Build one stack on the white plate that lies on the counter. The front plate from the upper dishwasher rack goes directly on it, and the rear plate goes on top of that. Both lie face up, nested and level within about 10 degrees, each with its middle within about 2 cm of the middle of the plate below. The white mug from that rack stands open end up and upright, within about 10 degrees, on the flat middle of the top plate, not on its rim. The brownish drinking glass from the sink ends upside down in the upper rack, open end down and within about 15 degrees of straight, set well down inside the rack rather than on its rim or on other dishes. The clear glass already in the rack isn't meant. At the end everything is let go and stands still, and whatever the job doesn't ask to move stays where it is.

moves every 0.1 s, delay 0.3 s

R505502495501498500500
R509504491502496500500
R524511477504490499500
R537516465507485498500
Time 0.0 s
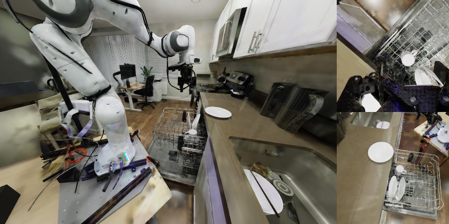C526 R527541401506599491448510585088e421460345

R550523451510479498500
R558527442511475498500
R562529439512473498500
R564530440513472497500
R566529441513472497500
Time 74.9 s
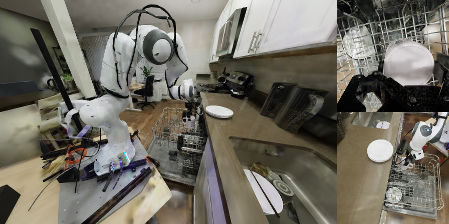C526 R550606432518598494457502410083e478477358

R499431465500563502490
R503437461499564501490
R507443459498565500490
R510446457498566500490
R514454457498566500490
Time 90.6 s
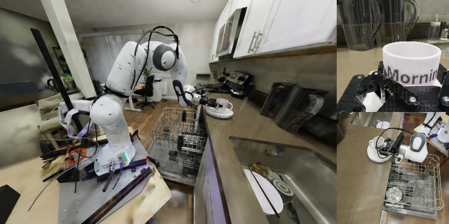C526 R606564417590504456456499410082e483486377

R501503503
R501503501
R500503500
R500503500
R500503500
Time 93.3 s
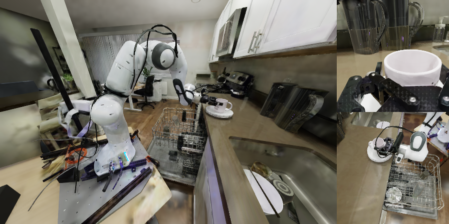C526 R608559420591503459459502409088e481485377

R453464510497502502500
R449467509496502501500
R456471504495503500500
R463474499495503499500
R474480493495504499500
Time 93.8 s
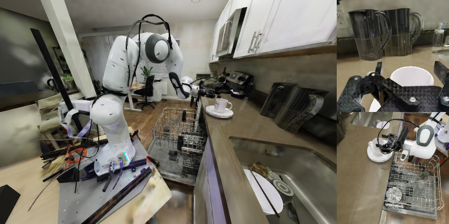C526 R601547425592505460460503408088e474479376

R482483489495504499500
R486485488495505499500
R487485488495505499500
R488485489495504499500
R488485490495504499500
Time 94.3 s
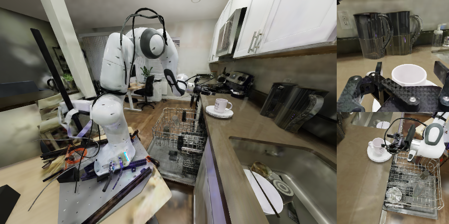C526 R594544429592506462461503408088e469475376

R489487492496503499500
R491490495498502499500
R495495497
R498499499
hold
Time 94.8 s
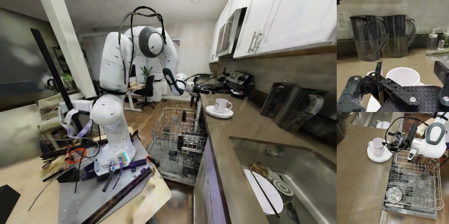C526 R592541426591504458458500409088e468474375

R502502501
R502502501
R502501501
R502501501
R502501501
R502501501
R502501501
R502501501
R502501501
R502501501
R502501501
R502501501
R502501501
R502501501
R502501501
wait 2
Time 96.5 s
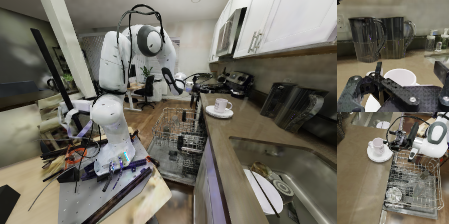C526 R590540426591503458458500409088e466473375

hold
hold
hold
hold
hold
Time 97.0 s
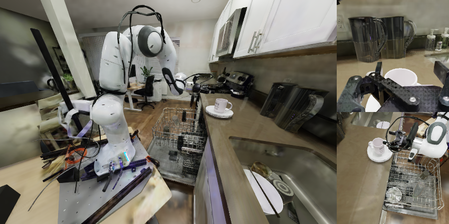C526 R591540426591503458458500409088e467474375

hold
hold
hold
hold
hold
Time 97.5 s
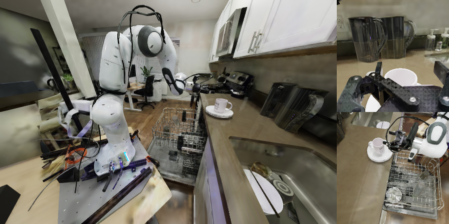C526 R591540426591503458458500409088e467474375

hold
hold
hold
hold
hold
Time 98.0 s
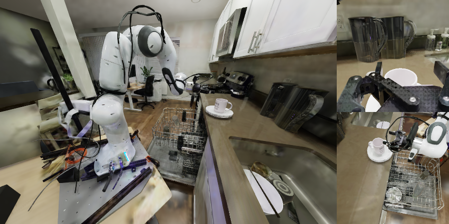C526 R591540426591503458458500409088e467474375

done
